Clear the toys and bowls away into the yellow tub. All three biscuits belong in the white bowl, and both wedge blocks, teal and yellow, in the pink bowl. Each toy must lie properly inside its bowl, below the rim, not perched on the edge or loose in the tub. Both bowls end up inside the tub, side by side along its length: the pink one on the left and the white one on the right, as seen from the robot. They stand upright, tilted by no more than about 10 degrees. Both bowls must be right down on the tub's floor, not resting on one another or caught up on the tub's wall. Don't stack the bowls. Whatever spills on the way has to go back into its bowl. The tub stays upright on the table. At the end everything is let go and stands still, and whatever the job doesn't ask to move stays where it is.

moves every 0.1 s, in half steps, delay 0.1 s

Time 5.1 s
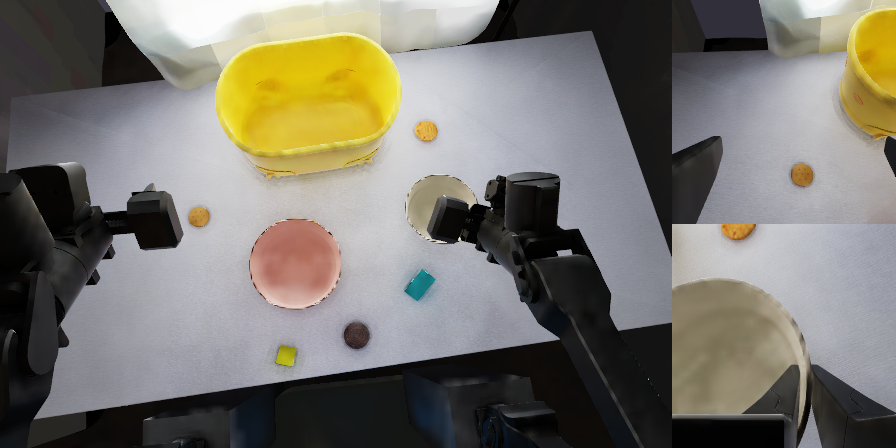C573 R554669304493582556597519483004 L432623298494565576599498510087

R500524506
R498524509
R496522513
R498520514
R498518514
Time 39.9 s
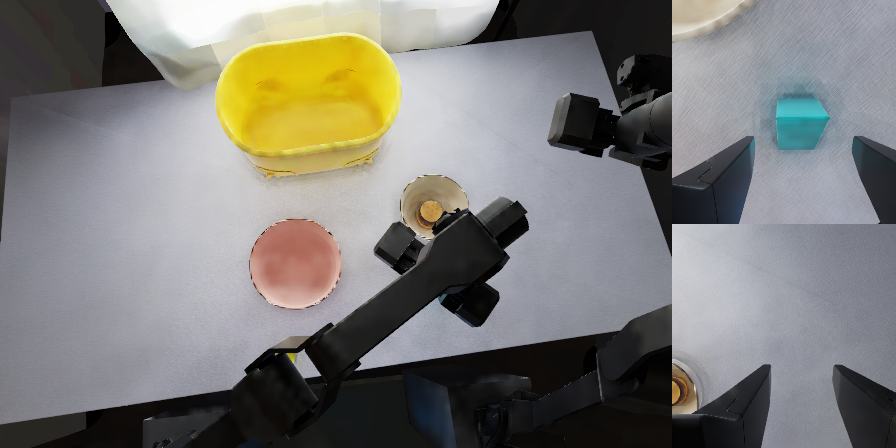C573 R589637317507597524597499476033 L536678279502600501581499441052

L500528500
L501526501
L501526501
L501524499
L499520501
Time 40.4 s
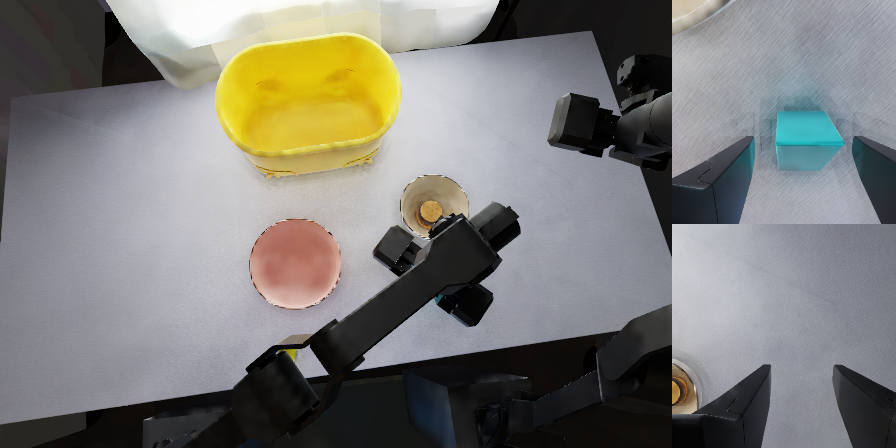C573 R589637317507597524597499476033 L536684279502600501581499441052

L499516501
L501512499
L500508497499500501465
L499502499499498501465
L500500500500498500480
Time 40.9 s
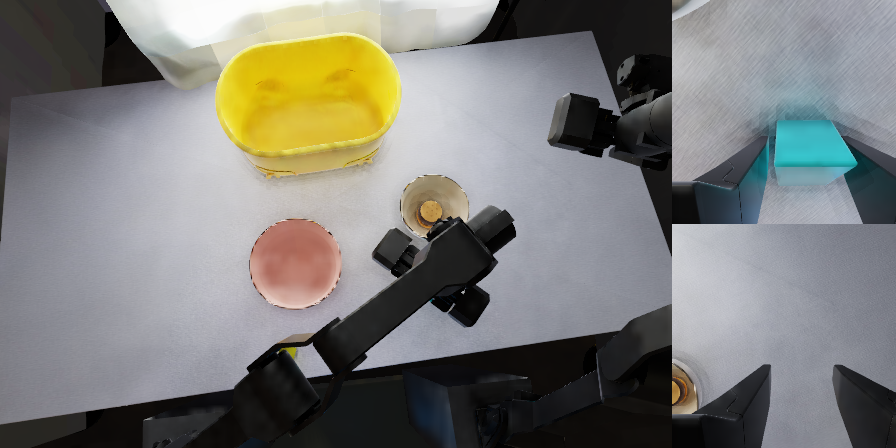C573 R589637317507597524597499476033 L536688279501600500581499441031

L501500499500500500494
L500500500500500500494
L500498500500500500494
L484476497
L471450493501498499490
L441438487503496497490
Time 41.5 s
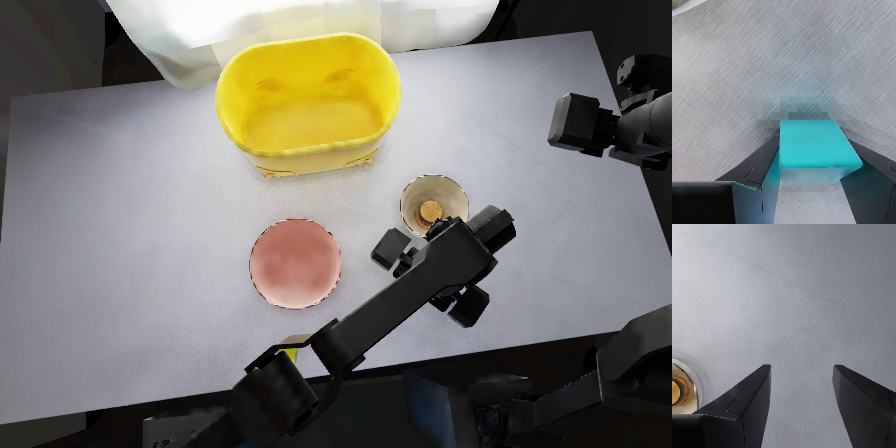C573 R589637317507597524597499476033 L534685279501600500581499442024

L418440483506494497504
L405444479506492497500
L407442478506492497500
L408438479504492496500
L408438479504492496490
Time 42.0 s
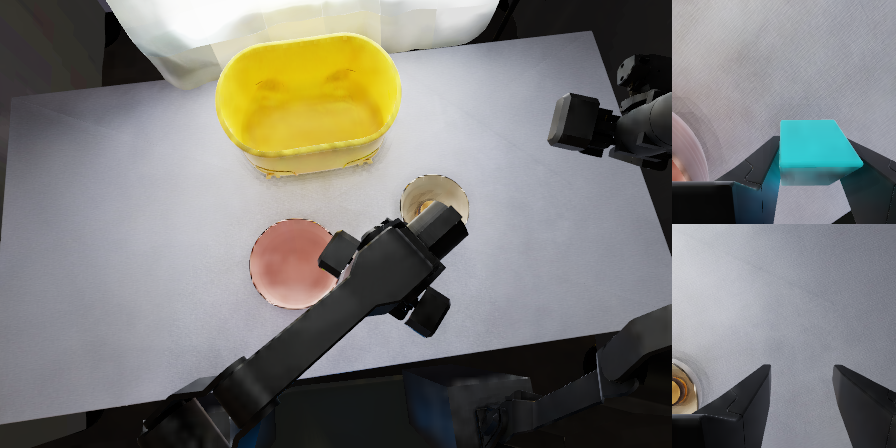C573 R589637317507597524597499476033 L516670275504600504584499446024

L418446480504494496490
L428454484504496498504
L463474491
L487492496
hold
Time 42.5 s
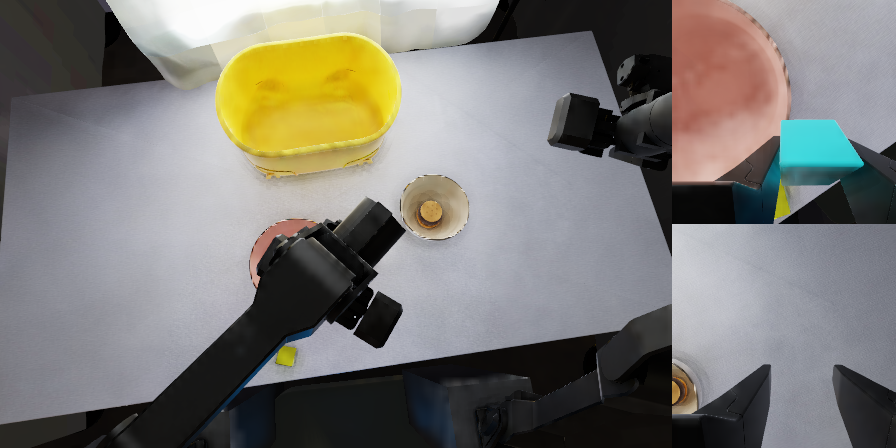C573 R589637317507597524597499476033 L498657271506599508587499450024

L500502500500500500490
hold
L500500500500500500504
hold
hold
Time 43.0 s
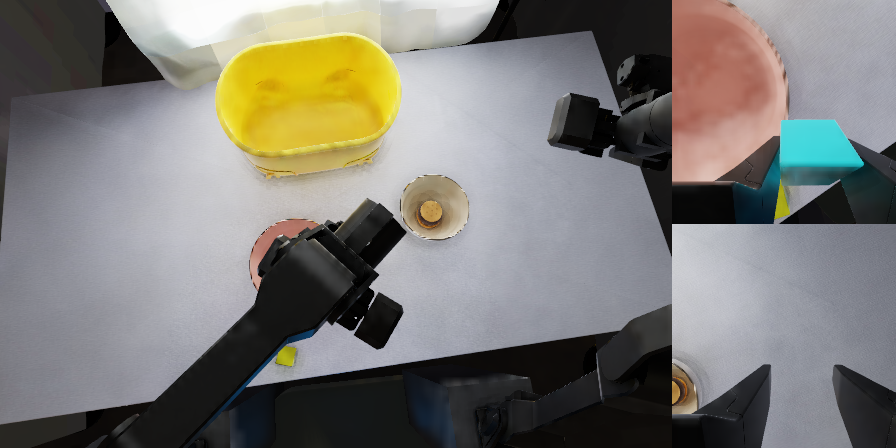C573 R589637317507597524597499476033 L498657271506599508587499450024

L487508523501498499490
L456522576504494498490
L424536614508494500490
L427532596508494500504
L464516543
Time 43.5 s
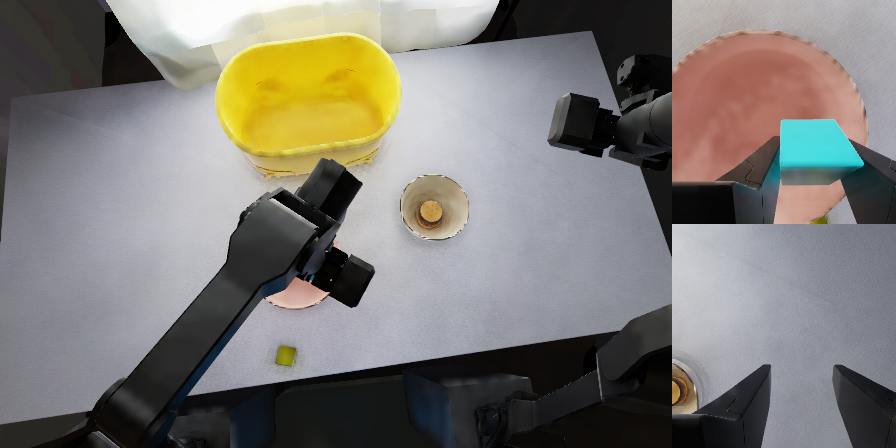C573 R589637317507597524597499476033 L488662287507599512588499453024

L493504507
hold
L500500500500502500490
L501500499
L500500500500500500504
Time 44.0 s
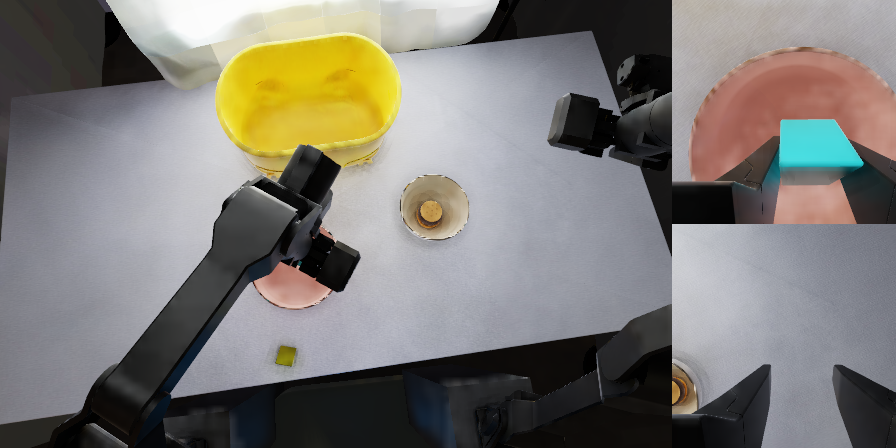C573 R589637317507597524597499476033 L486663290507599513589500454024

L500512500
L500522500
L501528499500500500490
L501528501
L501528501
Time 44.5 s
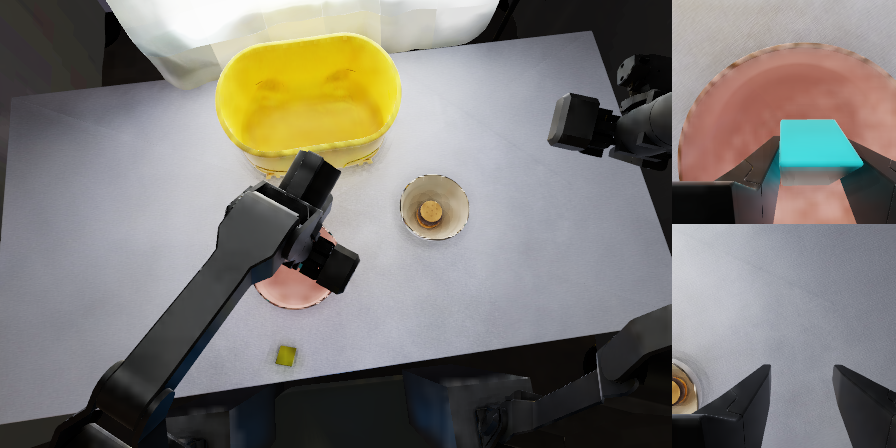C573 R589637317507597524597499476033 L486668289507599513589500454024

L500528500500500500504
L500528500
L501530501
L501528501
L500528500500500500490
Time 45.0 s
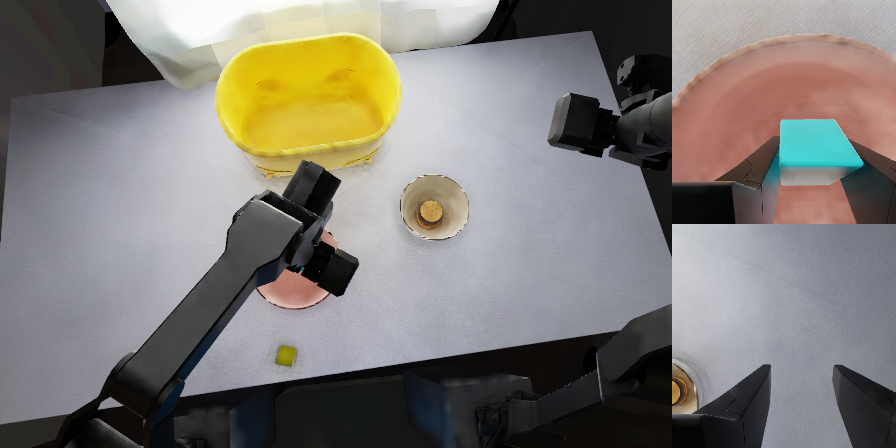C573 R589637317507597524597499476033 L486674289507599513589500453024

L500526500
L500524500500500500504
L499522501
L500522500
L500520500500502500490
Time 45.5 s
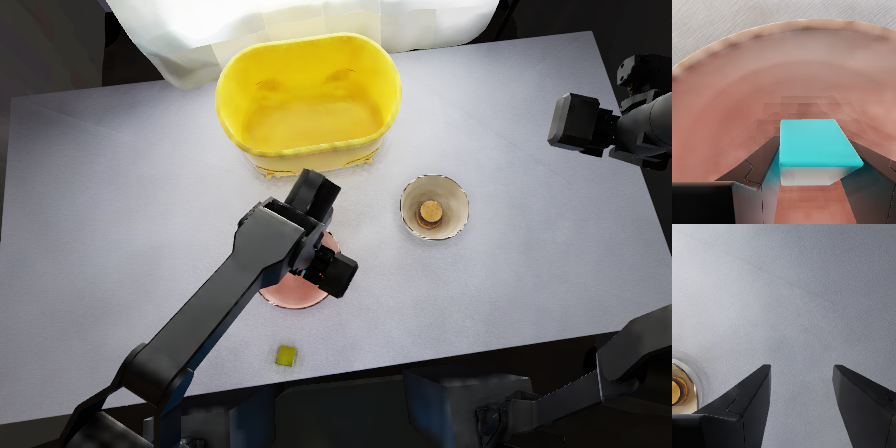C573 R589637317507597524597499476033 L486681289507599513589500454024

L500518500
L501508501500500500514
L500504500499500501515
L500500500500500500511
hold
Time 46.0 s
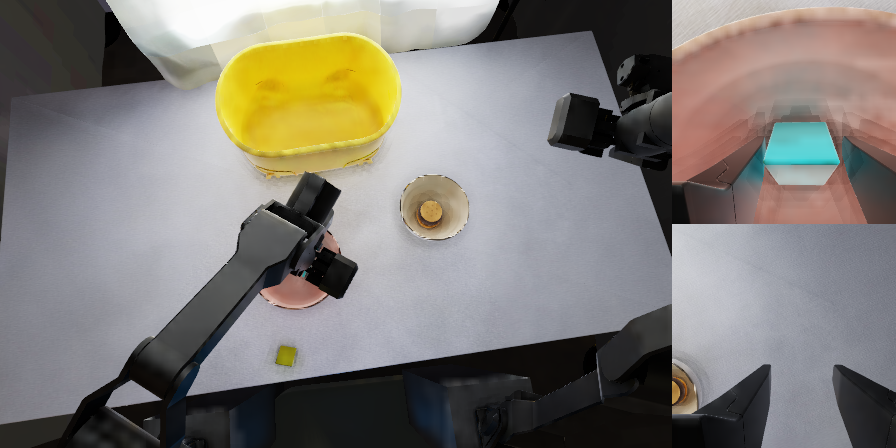C573 R589637317507597524597499476033 L486683290507599513588500453041

hold
hold
hold
L500472500
L499444499
L498416496
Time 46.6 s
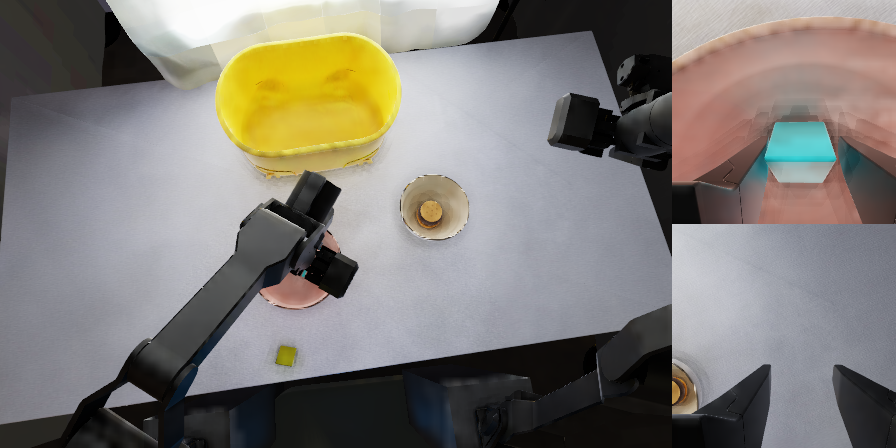C573 R589637317507597524597499476033 L486680290507599513588500453037

L495404490
L481408470497492500508
L468420446497488500508
L464440441497486500509
L469450445497488500505
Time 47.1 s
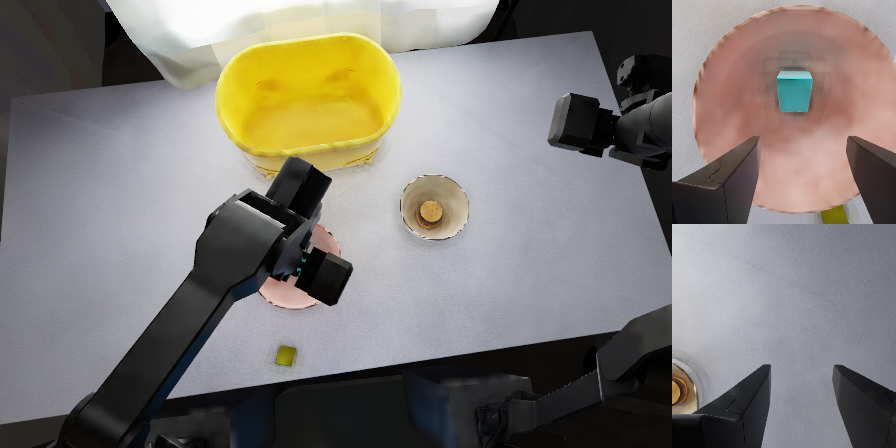C573 R589637317507597524597499476033 L482659283507599512591499458046

L483474468497492500500
L495492490
hold
hold
hold
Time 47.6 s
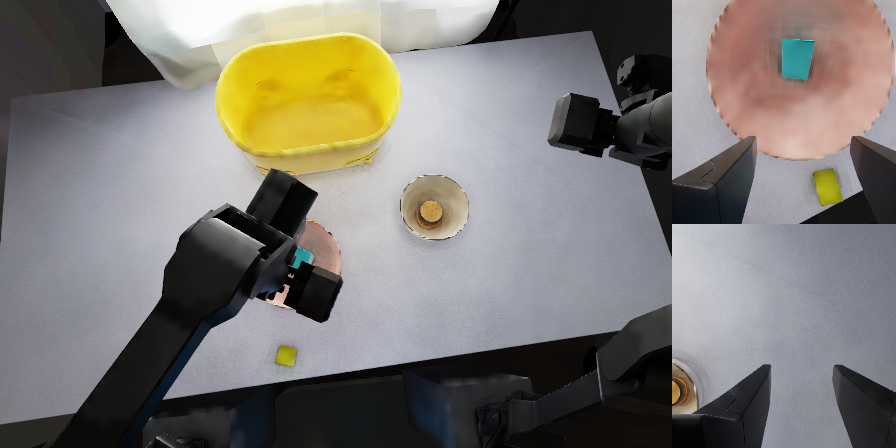C573 R589637317507597524597499476033 L479654277506599511593499463050

hold
L501504493
L509516475500494500500
L512536454497488500500
L512552433497484500500
L509562419496482499500
L503568413497482500500
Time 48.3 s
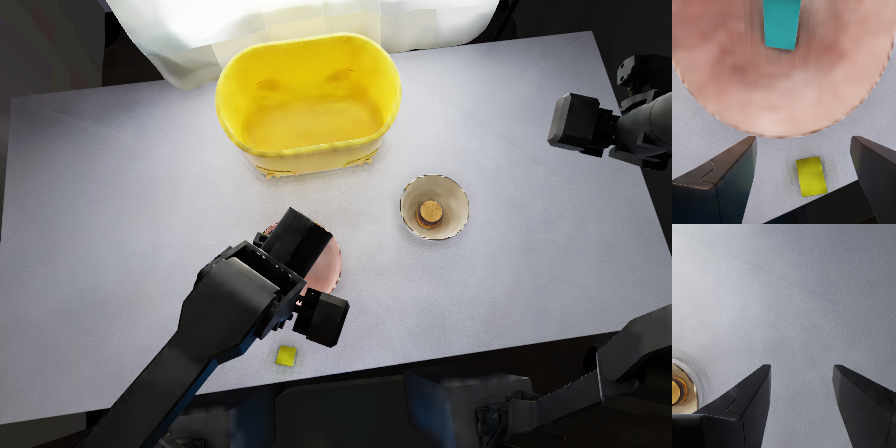C573 R589637317507597524597499476033 L481661267505599510595499470050

L494568417497482500500
L488562424499482501500
L487550440499484501500
L490532464500490500500
L496514486
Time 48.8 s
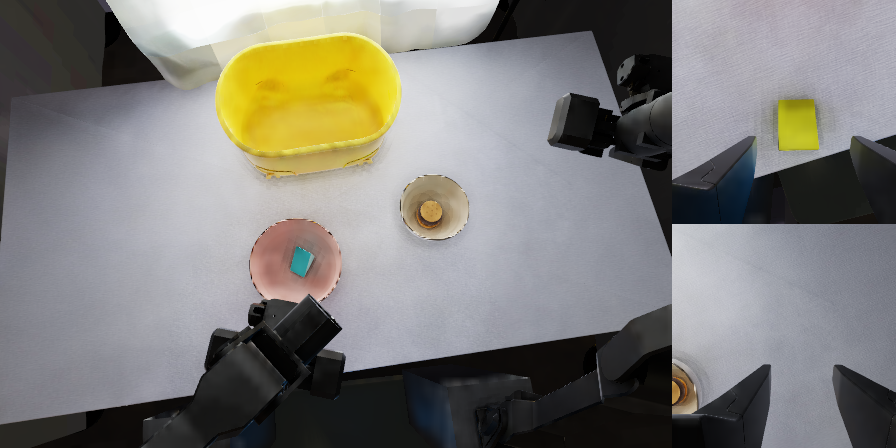C573 R589637317507597524597499476033 L479675249502600509599500483050

hold
hold
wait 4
L499510501
L500522503
L501528501
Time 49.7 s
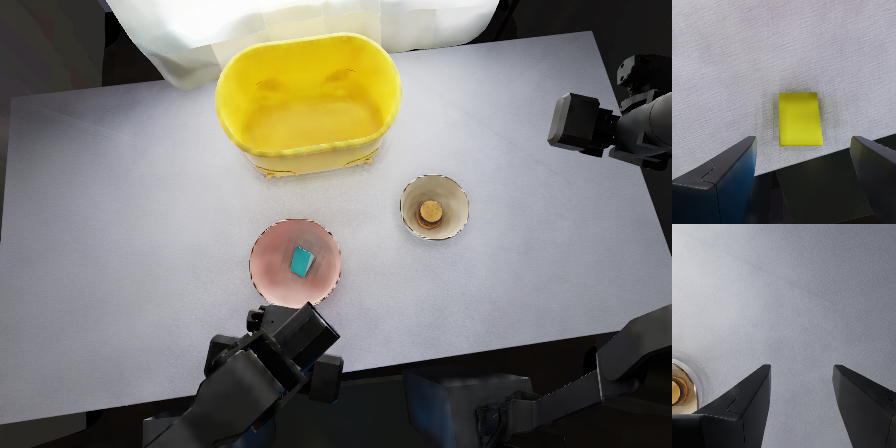C573 R589637317507597524597499476033 L478678247502600510599499485050

L501526501
L499526501
L499526501
L500524503
L501520501
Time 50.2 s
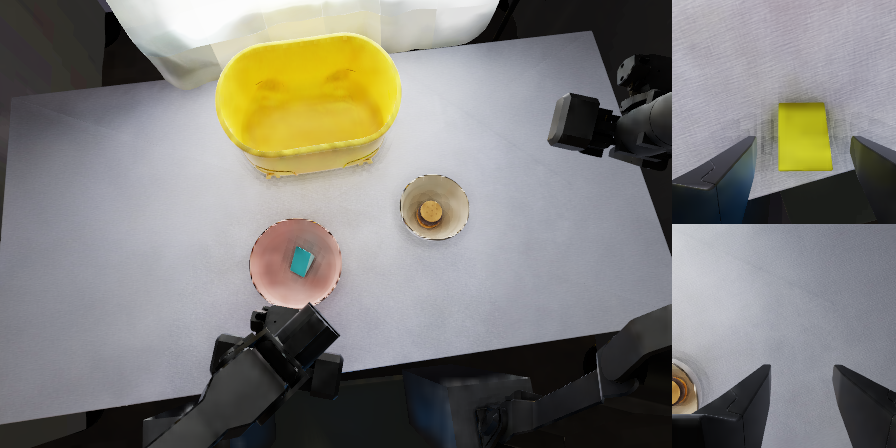C573 R589637317507597524597499476033 L479684248502600510599499485050

L501516501
L500512500
L500508500499498501466
L500502500499498501466
L500500503500500500480
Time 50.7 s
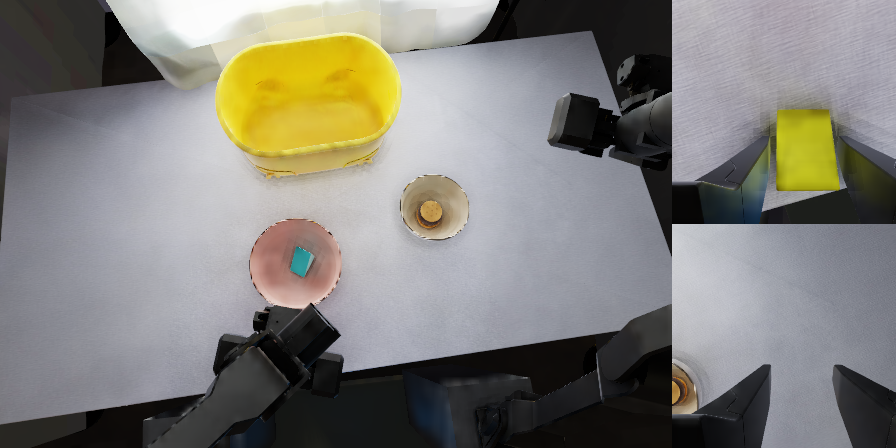C573 R589637317507597524597499476033 L479688248502600509599500485029

L500500503501500499494
L499500499500500500494
L500500497500500500494
L500472508500502500504
L499448516499504501500
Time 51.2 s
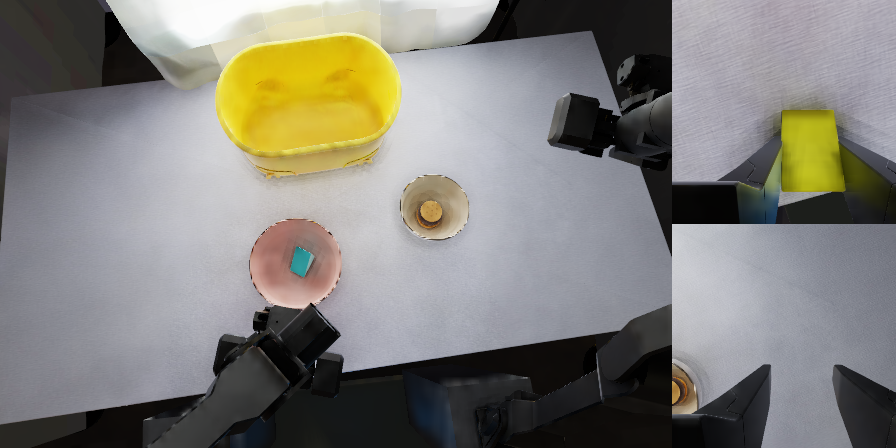C573 R589637317507597524597499476033 L479687248502600509599500485023

L499424534497510503500
L499416545493516505500
L502410558494518503500
L501412555493518505500
L500424548494516503500
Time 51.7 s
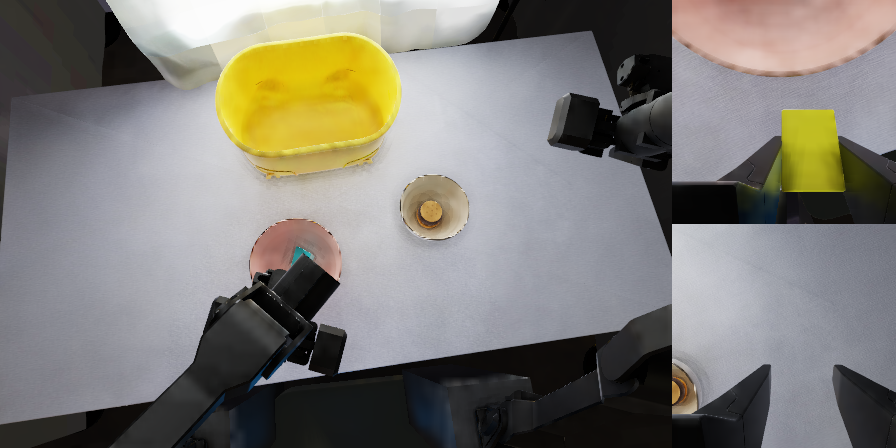C573 R589637317507597524597499476033 L479670257500600506597501476023

L501434541494514503500
L501464523496508502500
L502488507
hold
hold
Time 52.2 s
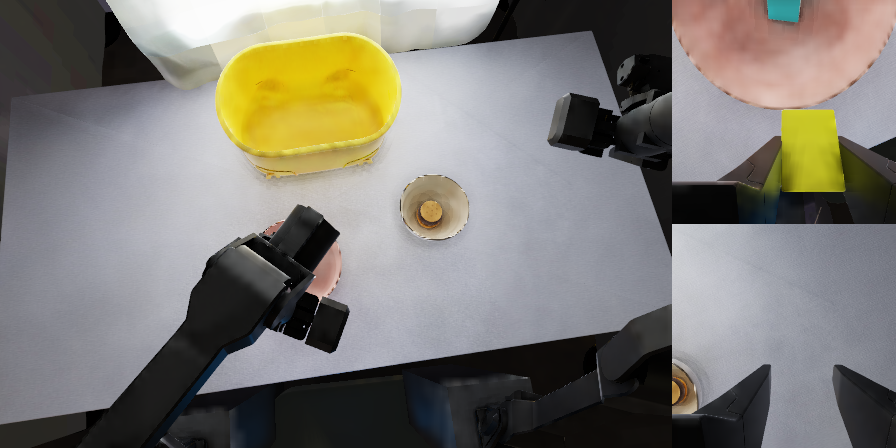C573 R589637317507597524597499476033 L479657266498600502594502467023

hold
L500502506499502501500
L501508525490508505500
L501514547481516509500
L499522558475520510500
L496526553476518508500
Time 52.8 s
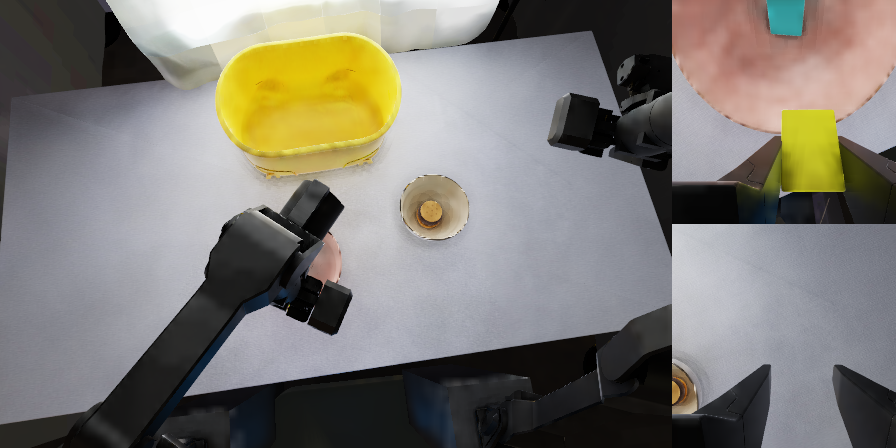C573 R589637317507597524597499476033 L480660272495600493592502460023

L496520537483512504500
L499510516493506502500
hold
hold
hold
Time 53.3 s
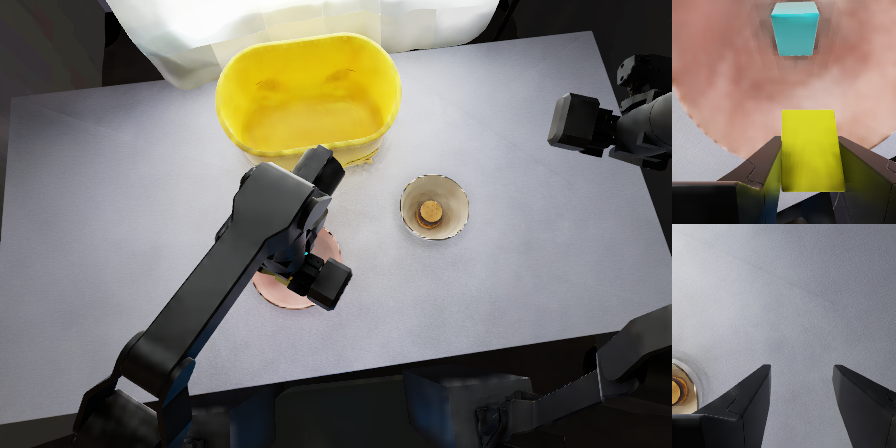C573 R589637317507597524597499476033 L480664278491598484588500453023

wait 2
L499510501
L499522501
L500528500
L501528501
L501528501
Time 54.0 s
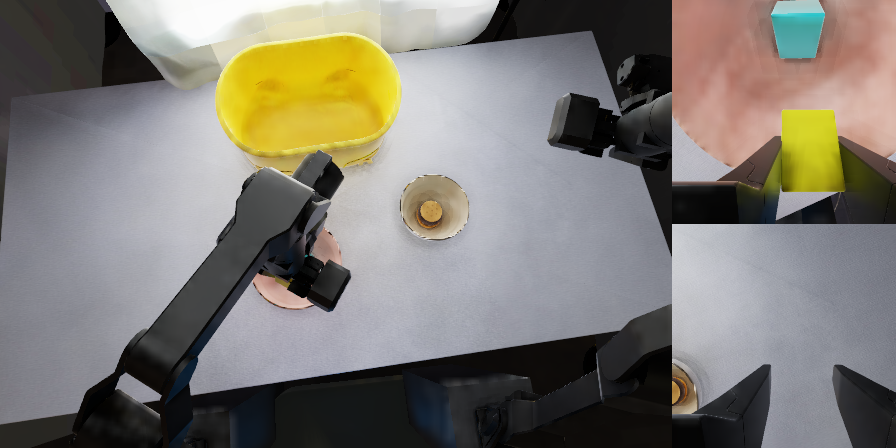C573 R589637317507597524597499476033 L479667278491598484589500453023

L500528503
L501528501
L501528501
L501528501
L501528501
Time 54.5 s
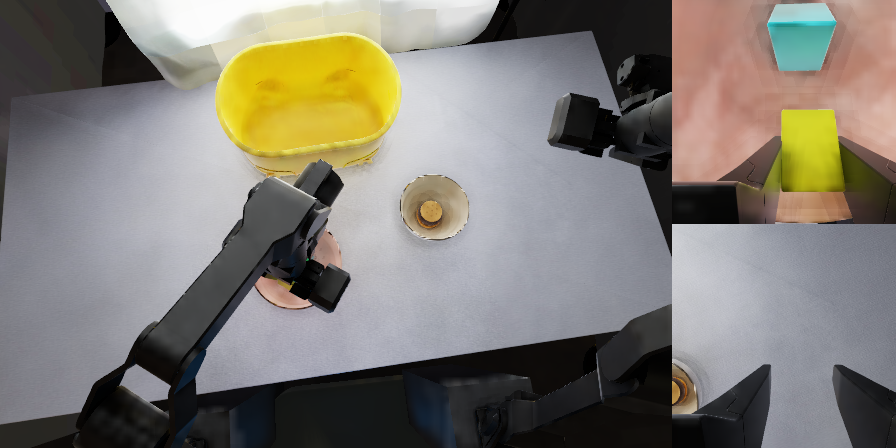C573 R589637317507597524597499476033 L479675278491598484589500453023

L500526500
L501524501500500500490
L501522501
L501522501499500499504
L500520500
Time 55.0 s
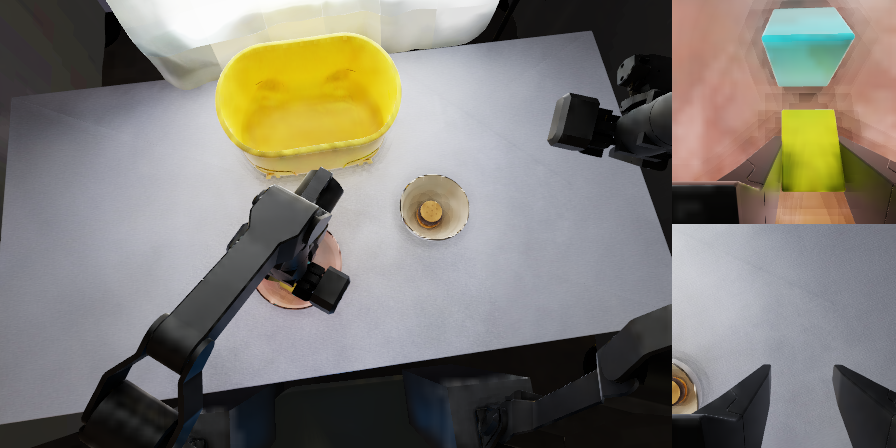C573 R589637317507597524597499476033 L479681278491598484589500454023

L500518500
L501510499500500500514
L501504499500500500514
L501500501500500500510
hold
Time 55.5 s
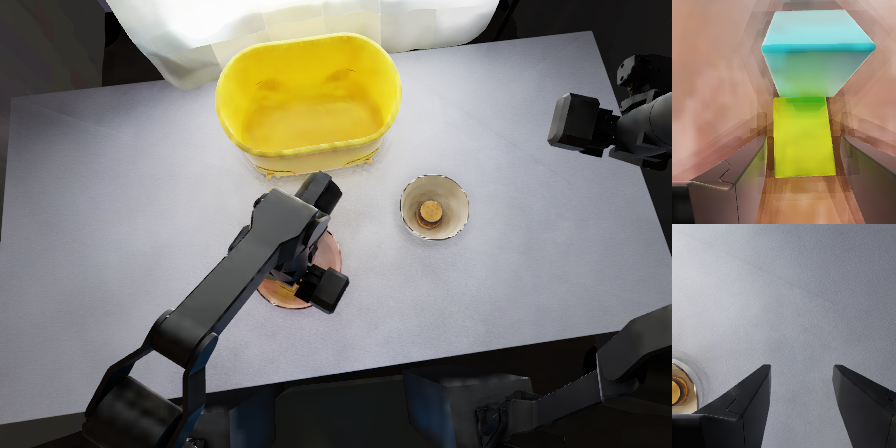C573 R589637317507597524597499476033 L479684278491598483589500454037

hold
hold
hold
L500468500
L499438499
L503408500504500498500
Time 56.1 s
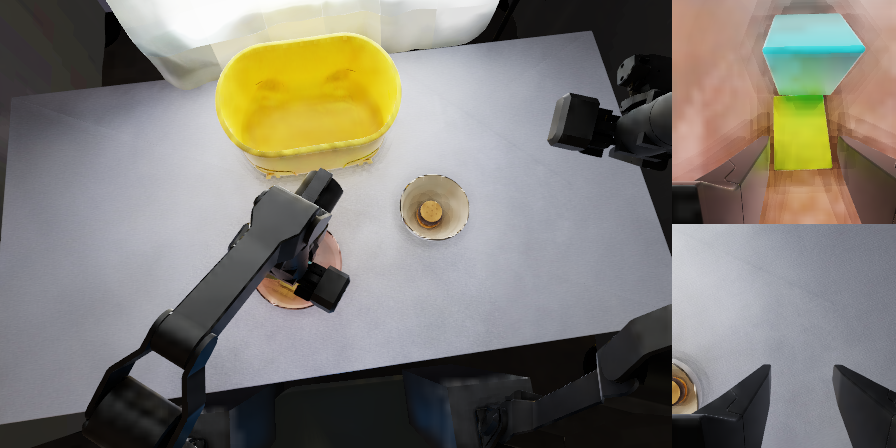C573 R589637317507597524597499476033 L479680278491598484589500454036

L507394501506500497500
L528404520519498491495
L549424536528498484495
L552444541529498483494
L544452535526498486500
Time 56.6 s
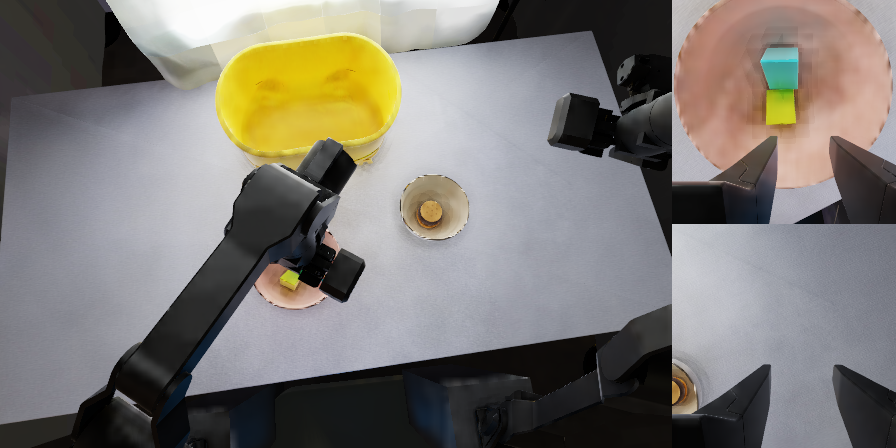C573 R589637317507597524597499476033 L485660282497600495589500454027

L524474519515498492500
L509490505506498497500
hold
hold
hold
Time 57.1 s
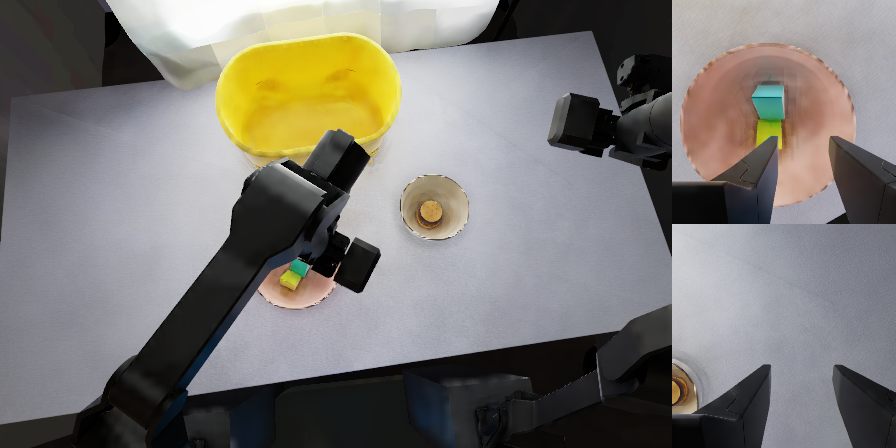C573 R589637317507597524597499476033 L491654287504600506589499455027

hold
L502502504
L508506510503500497500
L516514518508500494500
L527520527512500492500
L533524535515498489500
L539526540518498486500
L543528545519498485500
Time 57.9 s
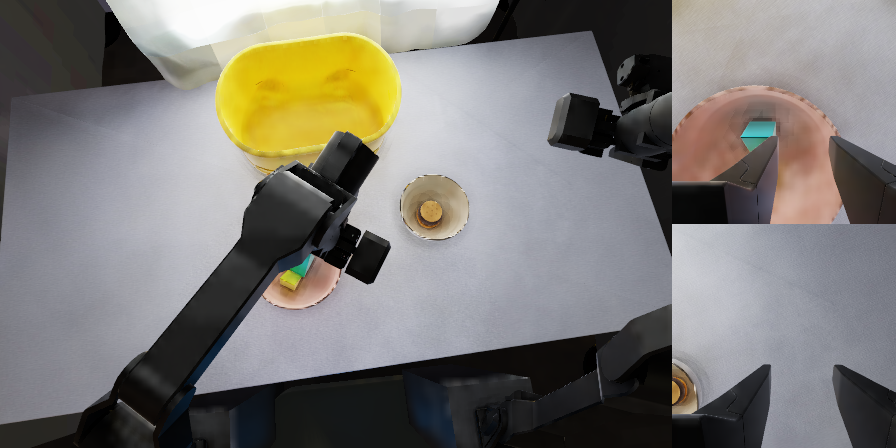C573 R589637317507597524597499476033 L496658293510598516590498456027

L549526547522498485500
L552526547525498482500
L553524545524498479500
L553524543524498479500
L553518540524498479500
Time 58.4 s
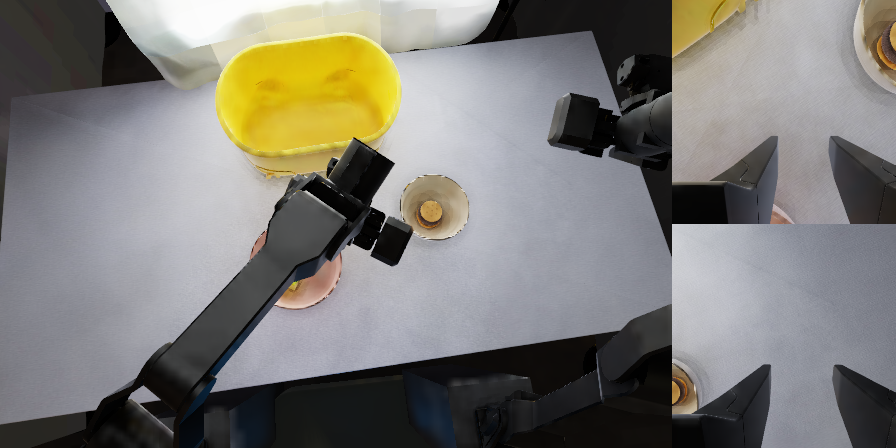C573 R589637317507597524597499476033 L508665304524590535590493456027

L550514537523498478500
L547510532523500478500
L544508526522500479500
L541504521520500481500
L536500517517500481500
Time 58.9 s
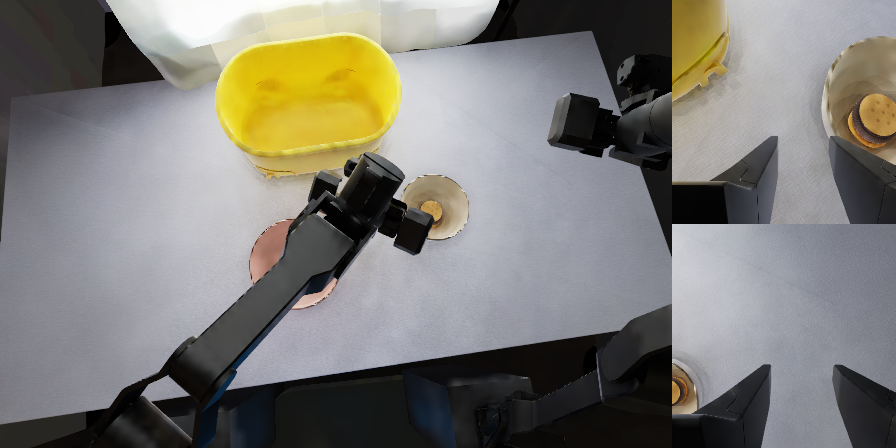C573 R589637317507597524597499476033 L520668312539576552588485455027

L532500513516500482500
L525498509515500484500
L519496506512500487500
L513498504508500491500
L509500502504500496500
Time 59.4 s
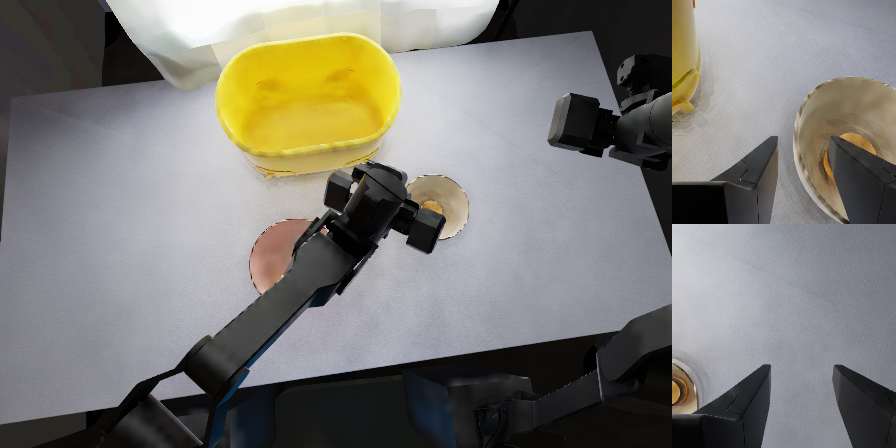C573 R589637317507597524597499476033 L526668314549562561586479453027

L503502500
hold
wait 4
L504510504
L508518510
L511520512
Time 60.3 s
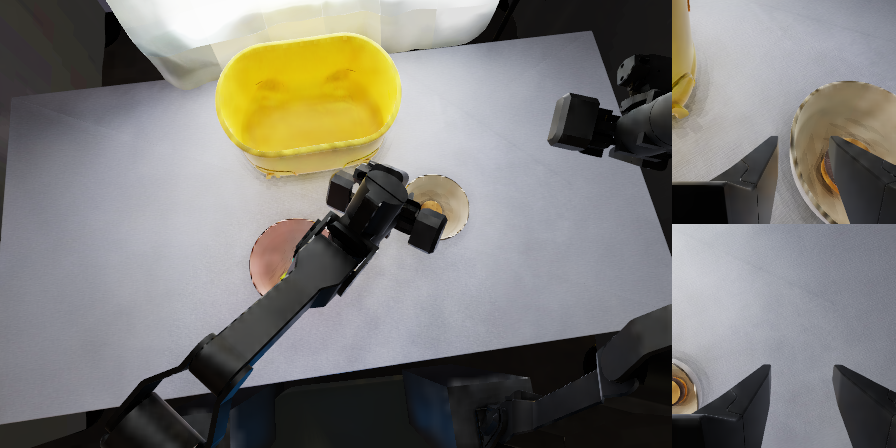C573 R589637317507597524597499476033 L527669315549561562585479453027

L512518514
L512516514
L509518514
L508514512
L508512510
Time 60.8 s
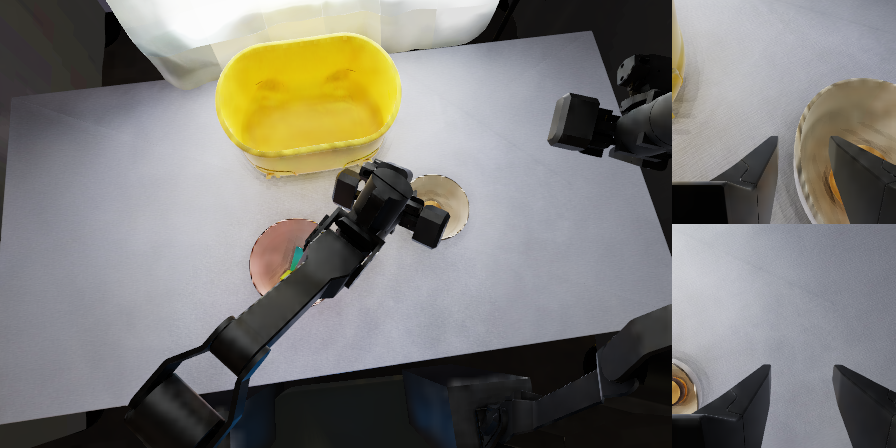C573 R589637317507597524597499476033 L530674318549561562586479453027

L506510508
L505506507
L503502503501500499473
L501500501501500499473
L501500501500500500487
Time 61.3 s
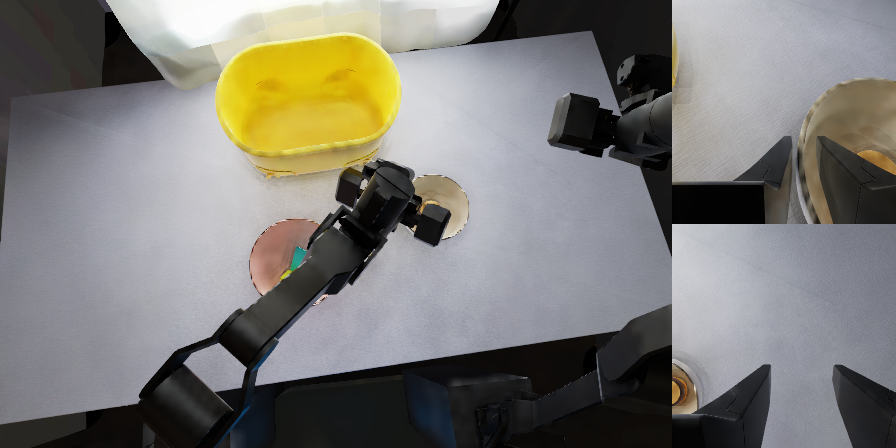C573 R589637317507597524597499476033 L531676319550561562585478453009

L501498501500500500495
L500498503500500500495
L500500500500500500495
L499476501
L494454503
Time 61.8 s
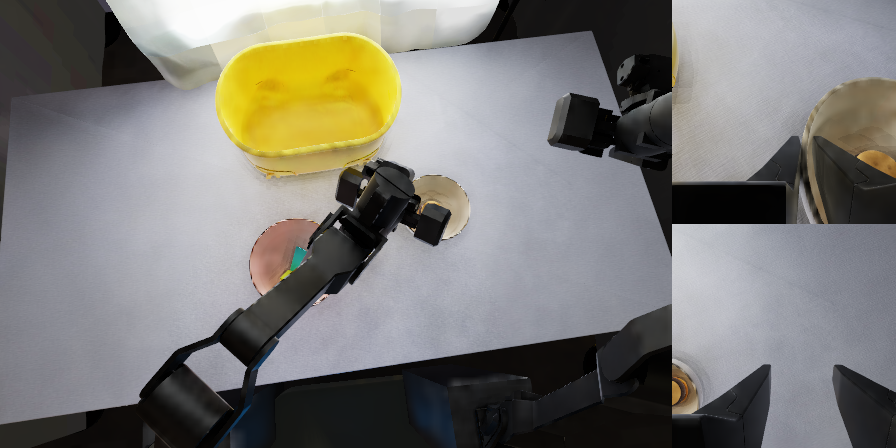C573 R589637317507597524597499476033 L531675319549561562586479453005

L489426509
L484412515501498499495
L481406518
L483404519501496499495
L481406518
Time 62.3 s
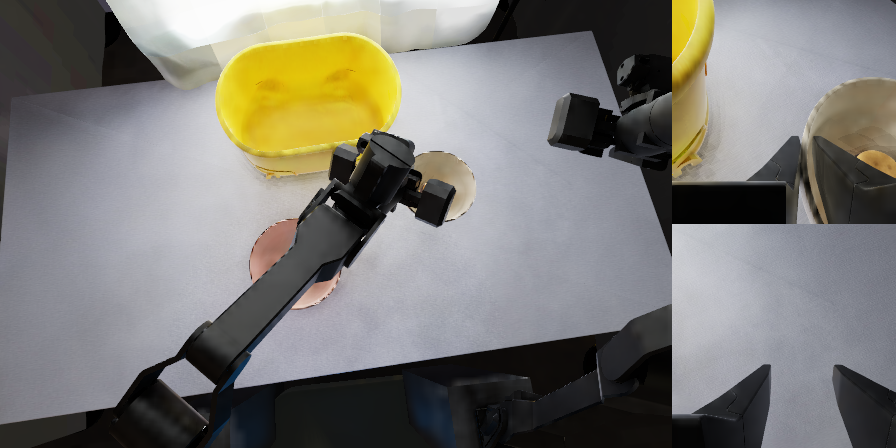C573 R589637317507597524597499476033 L528657323549561563586478454005

L482406516
L484420515501498501495
L486430512
L493462505
L499488501
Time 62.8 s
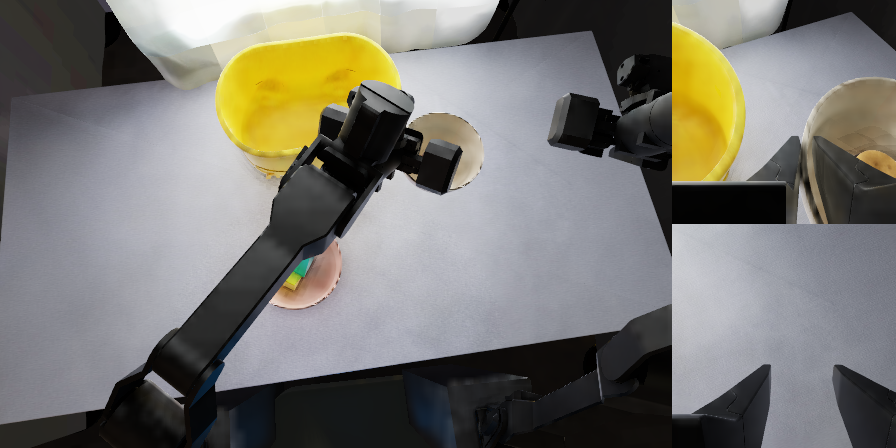C573 R589637317507597524597499476033 L524638327548560564587478456005

hold
hold
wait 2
L490496518501498499495
L464494561503490497495
L426490611504484498495
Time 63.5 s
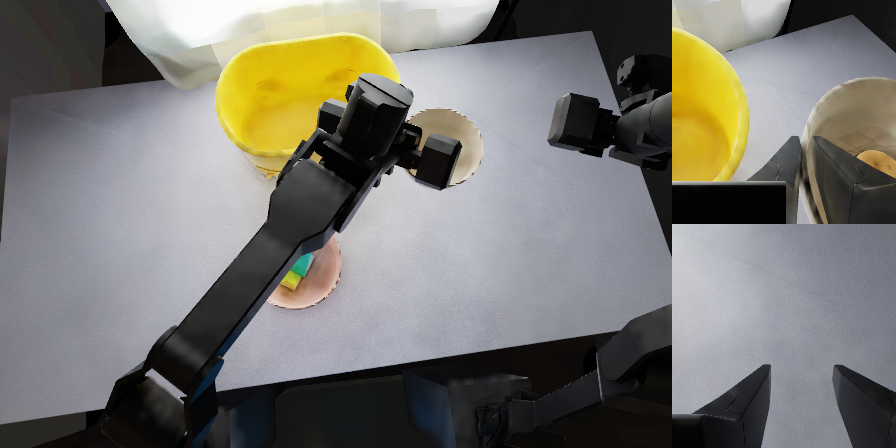C573 R589637317507597524597499476033 L523637330547560565587478457005

L393494643506478500495
L376500641506478500495
L383504615506482500495
L417502571504488498495
L467500527
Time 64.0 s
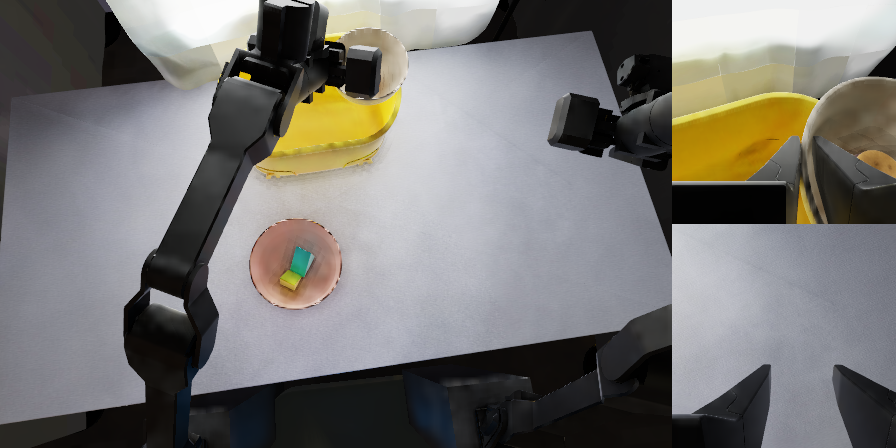C573 R589637317507597524597499476033 L496637361536557574593479471005

L499500504
hold
hold
hold
hold
